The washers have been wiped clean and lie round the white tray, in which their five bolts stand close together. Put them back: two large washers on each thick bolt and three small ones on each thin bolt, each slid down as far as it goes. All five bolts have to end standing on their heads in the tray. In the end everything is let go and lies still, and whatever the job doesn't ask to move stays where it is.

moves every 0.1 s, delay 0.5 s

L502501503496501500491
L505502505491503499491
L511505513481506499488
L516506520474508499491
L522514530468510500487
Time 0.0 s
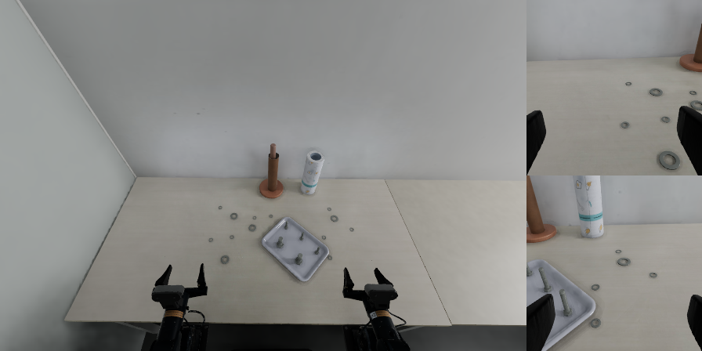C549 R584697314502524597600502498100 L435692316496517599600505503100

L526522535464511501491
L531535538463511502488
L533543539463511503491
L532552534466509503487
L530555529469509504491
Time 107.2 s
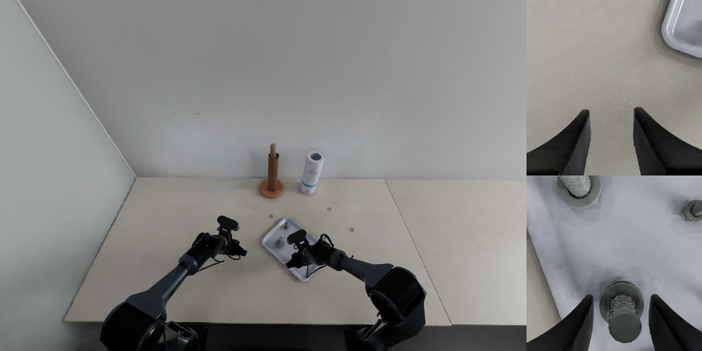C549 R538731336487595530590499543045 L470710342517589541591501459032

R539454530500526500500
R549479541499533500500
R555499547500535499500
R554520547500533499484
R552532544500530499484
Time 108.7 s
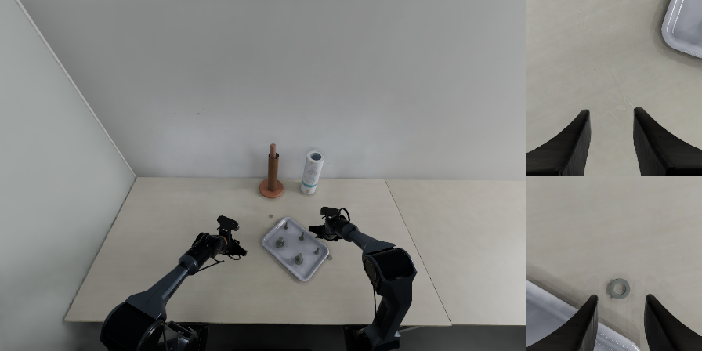C549 R571734362510595529597497476034 L470710342517589541591501459032

R504499501
R504499501
R503499501
hold
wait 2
R499504499
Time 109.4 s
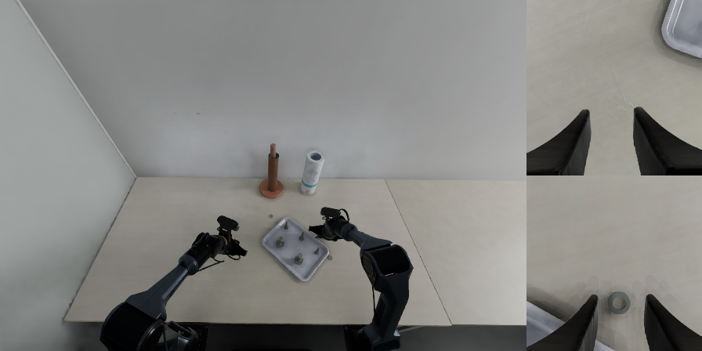C549 R572736364510595530597498475034 L470710342517589541591501459032

R497509498
R496512498
R496515497
R496512498
R496509498
R496505498
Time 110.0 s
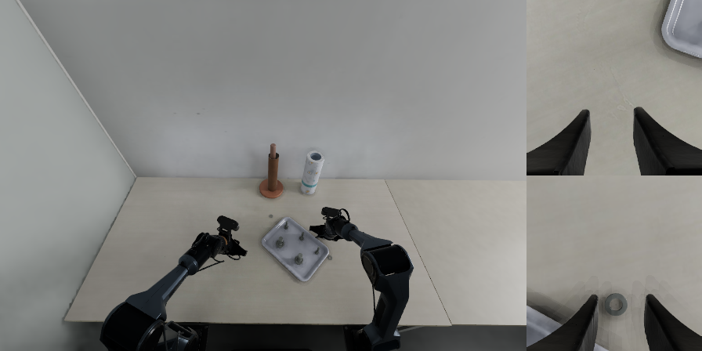C549 R573737364510595530596498474034 L470710342517589541591501459032

R496503498
R497503498500499500493
R497503498500499500493
R498502498
R499502497
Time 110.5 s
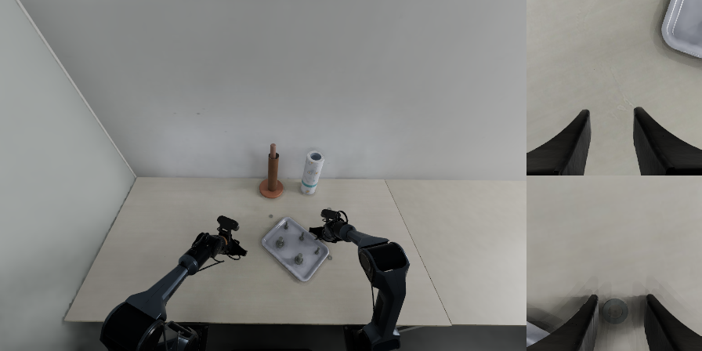C549 R573741364511595530596498473034 L470710342517589541591501459032

R500502497
R500502497
R500501497499500500488
R500501497499500500488
R501500497499500500494
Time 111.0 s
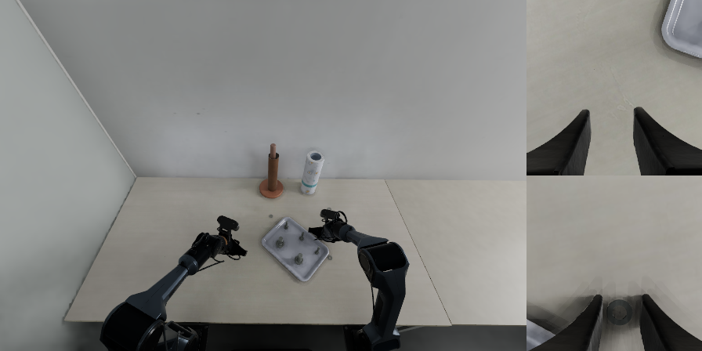C549 R572741364510594531596499473028 L470710342517589541591501459032

R502500498
R501492497
R500484496499499499500
R494467490499494498500
R488450487500489499500
R481443481501483500500
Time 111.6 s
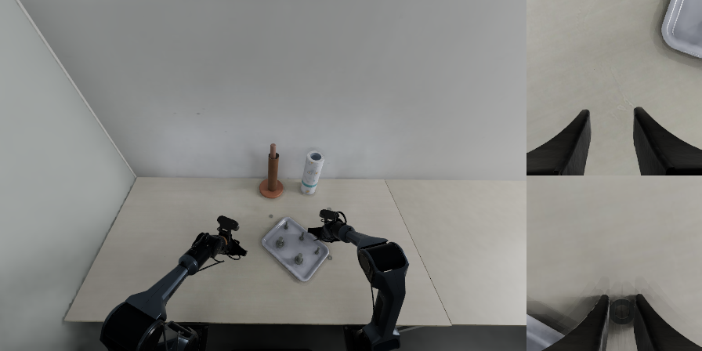C549 R571741364510594532597499474018 L470710342517589541591501459032

R478444475501479501500
R477456472501478501500
R477466472500478502500
R482486478500482502500
R485499484501485502500
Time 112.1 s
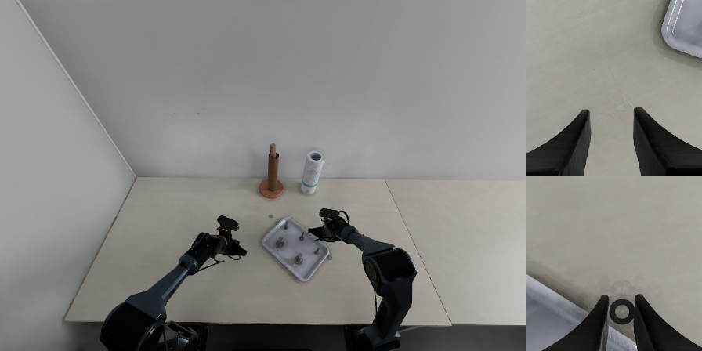C549 R570732360509595531598496482018 L470710342517589541591501459032

R490505492501491502500
R493504501503495502500
R494498506504498502500
R495495507504499502500
R496494507503500502500
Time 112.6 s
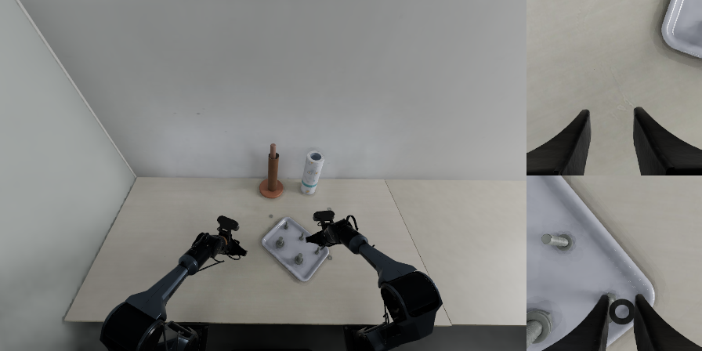C549 R561720349499595530599497510018 L470710342517589541591501459032

R496494507503500502500
R497494506503500502500
R496494506503500502500
R497495506
R498495505
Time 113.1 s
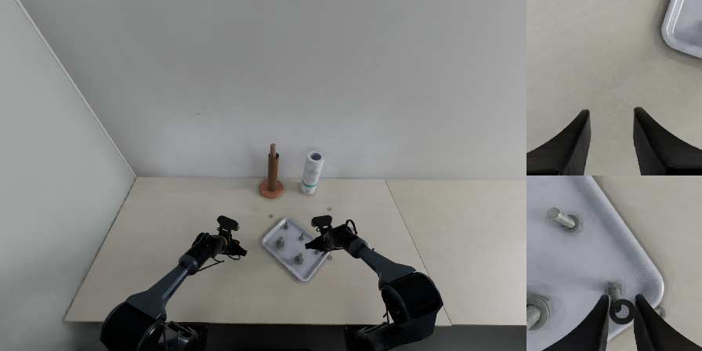C549 R560723346497596529599498516018 L470710342517589541591501459032

R498496504
R498496503
R499496503
R500497502
R500498501
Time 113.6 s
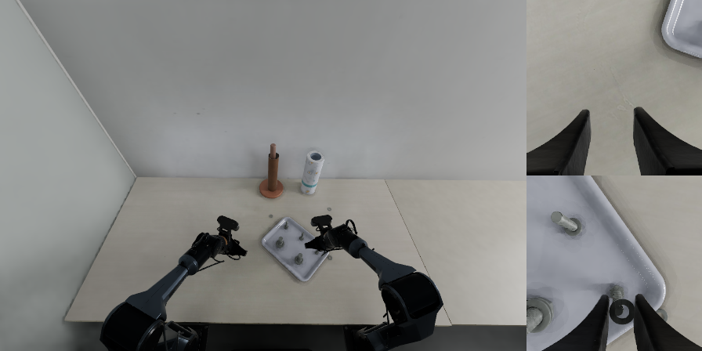C549 R560722347497595530599498516018 L470710342517589541591501459032

hold
hold
hold
R500502498
R499504497
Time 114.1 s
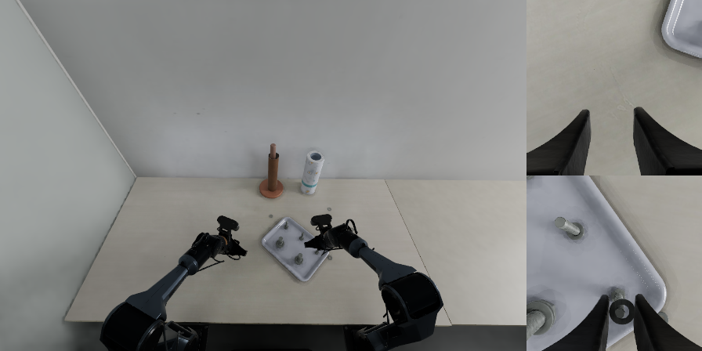C549 R559722348496595531599499516018 L470710342517589541591501459032

R499506496
R500507494
R501507493
R502506494
R502505494
R502505495
R502504496
R502502498
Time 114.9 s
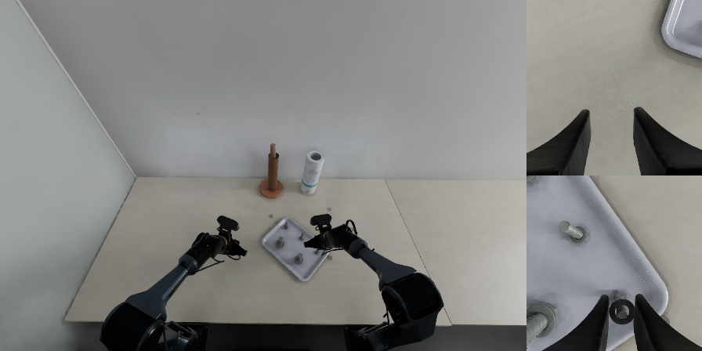C549 R559722348495594533599499517018 L470710342517589541591501459032

R501501499
hold
hold
R501502499
R501503498
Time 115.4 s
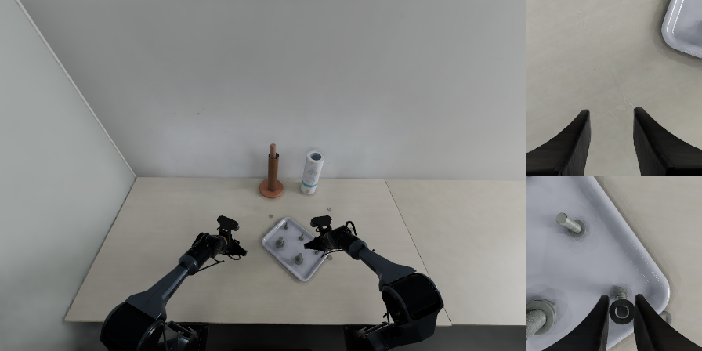C549 R559723347495595532599499516018 L470710342517589541591501459032

R501505498
R501505498
R501505499
R501505499
R500505500
R500506500
R500507500
R501508500
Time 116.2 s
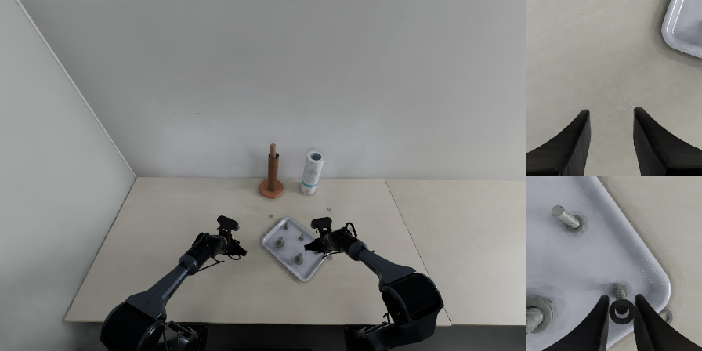C549 R559724346495595532599499516018 L470710342517589541591501459032

R501508500
R501508500
R500509500
R500511500
R500509500
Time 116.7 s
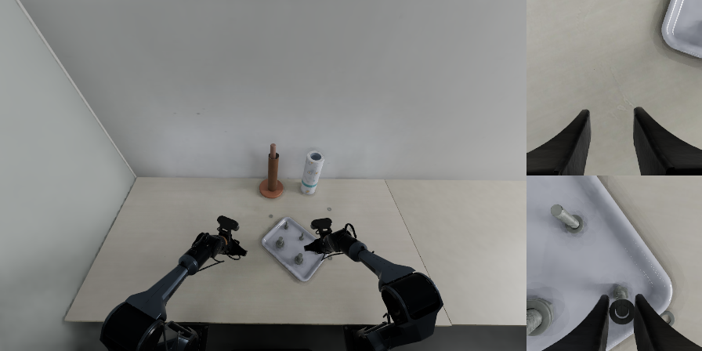C549 R559725346495594533599500516018 L470710342517589541591501459032

R501510500
R501510499
R501509499
R500510499
R500511500
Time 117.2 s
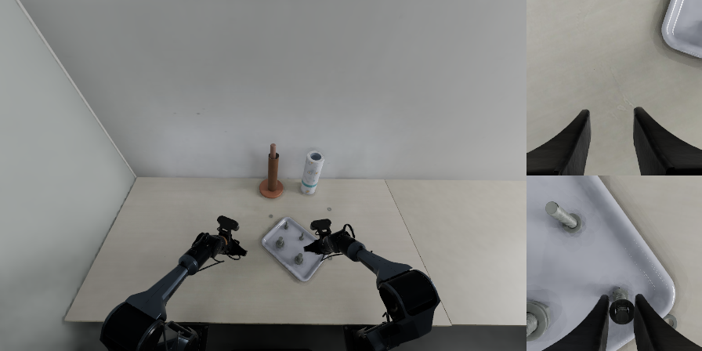C549 R559728346495594533599500516018 L470710342517589541591501459032

R500509500
R501509500
R501510499
R501509499
R500507499
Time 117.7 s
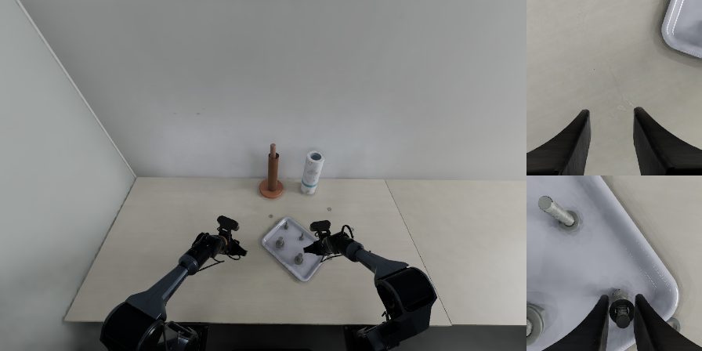C549 R559730346495594533599500516018 L470710342517589541591501459032

R500505499
R501504499
R501504499
R501503499
R500503499
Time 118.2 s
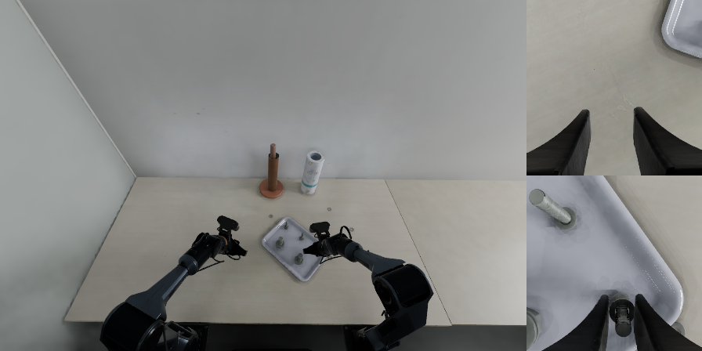C549 R559733346495594533599500516018 L470710342517589541591501459032

hold
hold
hold
hold
R500499500500499500515
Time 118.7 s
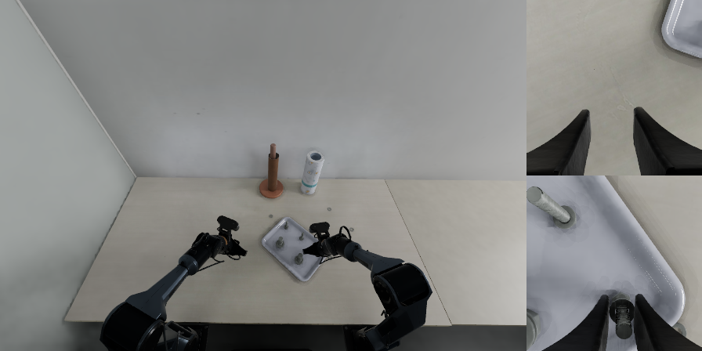C549 R559733346495595532599499516018 L470710342517589541591501459032

R500499500500499500515
R500490500500499500509
R500480499
R502458497500501500500
R504440497
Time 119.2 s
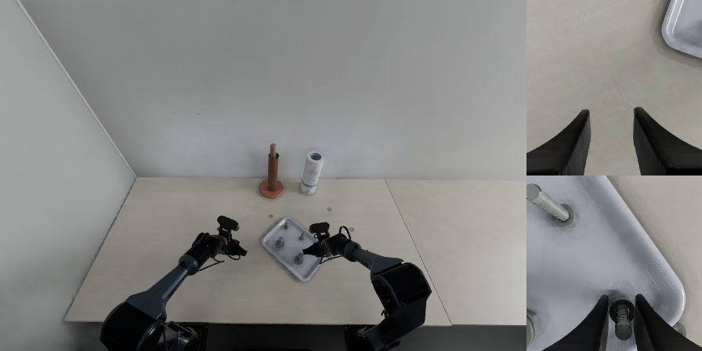C549 R559734346496595532599499516021 L470710342517589541591501459032

R512436504500505500500
R522441510499507501500
R537465527499511501500
R547486540499513501500
R554508547499514501500
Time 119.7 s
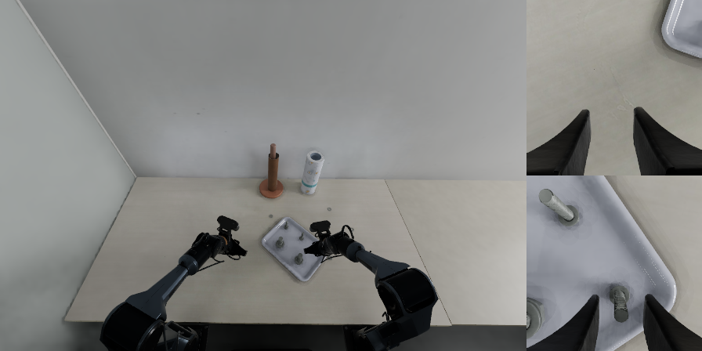C549 R560727345496595532598498517033 L470710342517589541591501459032

R557522547499514501500
R558531542500513502500
R558533541502512502500
R554532534502510501500
R550531529503509501500
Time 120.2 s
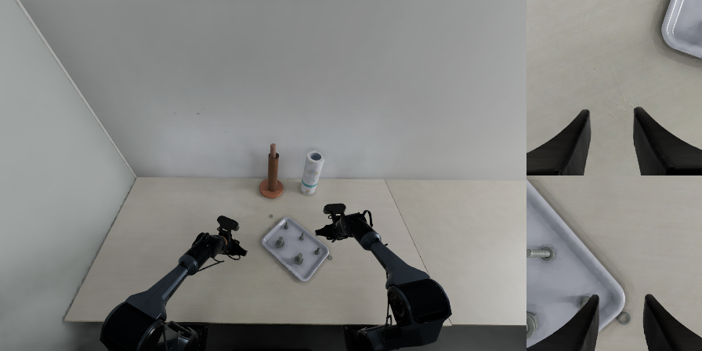C549 R572711355500595532600498505033 L470710342517589541591501459032

R540526522503508500500
R533522517503507500500
R522514513503505500500
R516509510503503500500
R510502508503501500500
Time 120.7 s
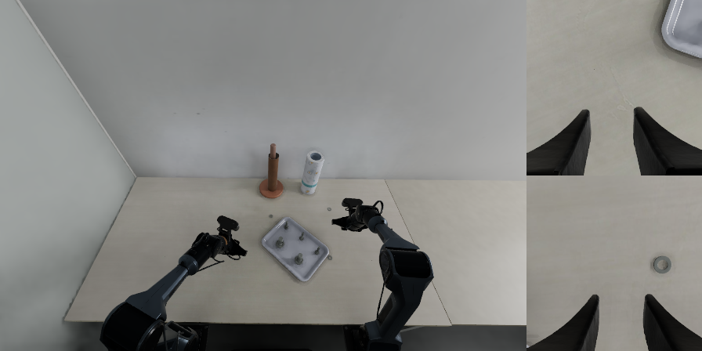C549 R596727369505596529599499488033 L470710342517589541591501459032

R506498507
R504495506
R503495506
R503495506
R503495506
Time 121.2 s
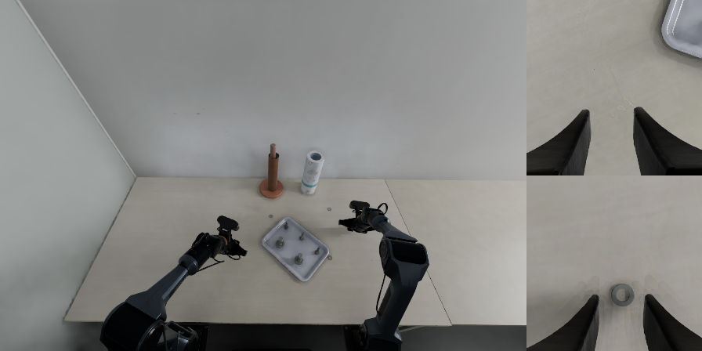C549 R606737372507596529598498481033 L470710342517589541591501459032

R503496505
R502497503
hold
hold
hold
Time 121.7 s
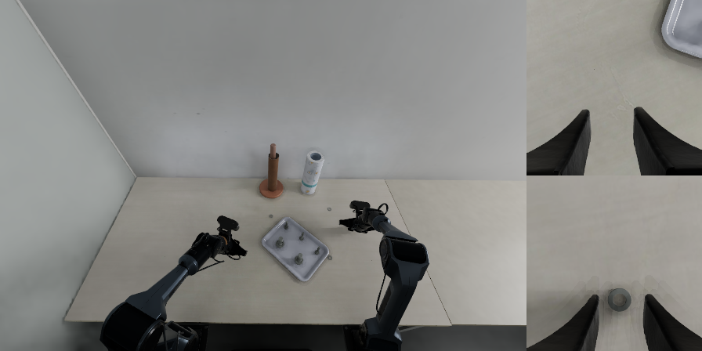C549 R607737373507595530598498481033 L470710342517589541591501459032

hold
R499505498
R498510497
R497514496
R496517494
R496515494
R496512495
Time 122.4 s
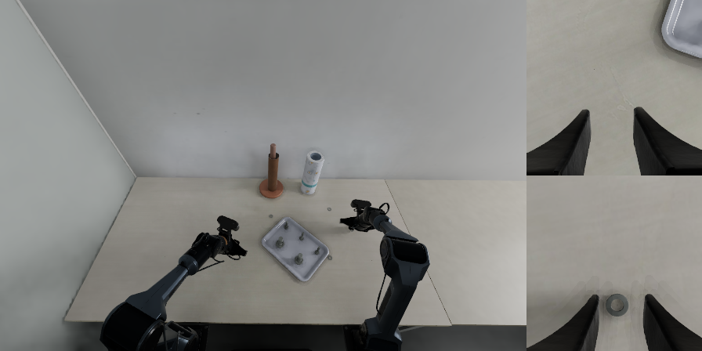C549 R607736374507595531598499480033 L470710342517589541591501459032

R496508495
R496506495
R496505495498500501494
R496505495498500501494
R496505495
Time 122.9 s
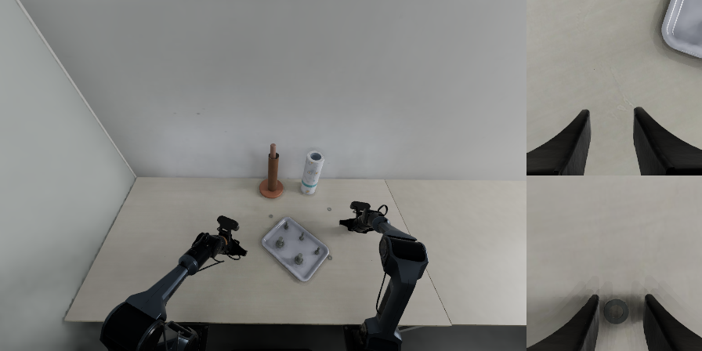C549 R607740374508594532598499480033 L470710342517589541591501459032

R496504496
R497503496
R498503496
R498502496498500500488
R498501496498500500488
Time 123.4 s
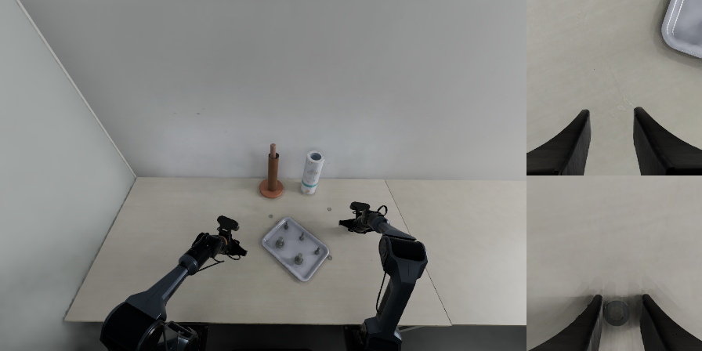C549 R607740374507594532598499479028 L470710342517589541591501459032

R498501497499500500494
R499501497
R496493496
R493486496499499500500
R480473493499496501500
R468461492500494500500
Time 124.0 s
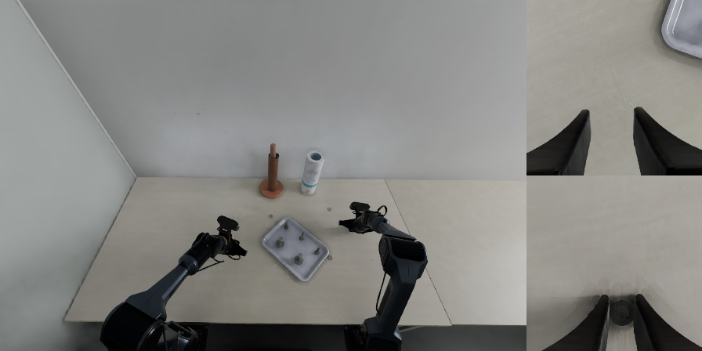C549 R607741374507594532598499480018 L470710342517589541591501459032

R455456488500491500500
R447457482500490500500
R444463475500488499500
R443467470500488499500
R446473467501488499500
